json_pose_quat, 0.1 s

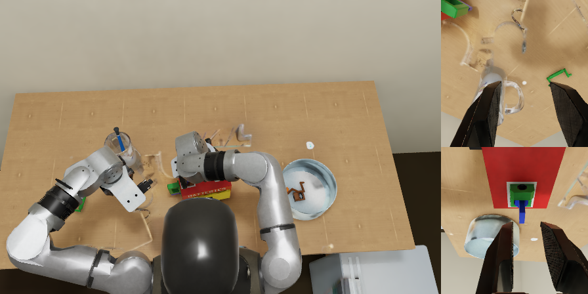R 275 -30 161, 6 -34 -94, 98 17 0, 23. L 221 204 203, 6 6 -100, -65 76 1, 43. Camera -42 -15 1046, 39 -3 -92, -4 -100 1
{"right": {"position": [0.275, -0.030, 0.161], "rotation": [0.136, 0.633, 0.754, -0.113], "gripper": 0.023}, "left": {"position": [0.221, 0.204, 0.203], "rotation": [0.036, -0.345, 0.938, 0.018], "gripper": 0.043}}

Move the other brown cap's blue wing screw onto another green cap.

{"right": {"position": [0.265, 0.013, 0.167], "rotation": [0.096, 0.636, 0.761, -0.090], "gripper": 0.024}, "left": {"rotation": [0.037, -0.345, 0.938, 0.018], "gripper": 0.044}}
